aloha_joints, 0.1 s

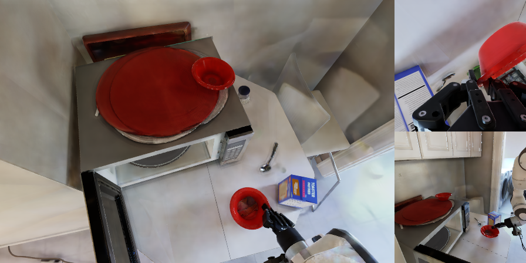R joints 26 23 -53 -158 131 117 -121, 428 -136 88, 79 21 -57, 12 87 48, 18. Camera 344 131 923, 45 -3 -89, -7 -100 0
[0.447, 0.410, -0.927, -2.757, 2.284, 2.049, -2.111, 0.20]

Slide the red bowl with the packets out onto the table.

[0.381, 0.524, -0.875, -2.738, 2.333, 1.951, -2.131, 0.00]
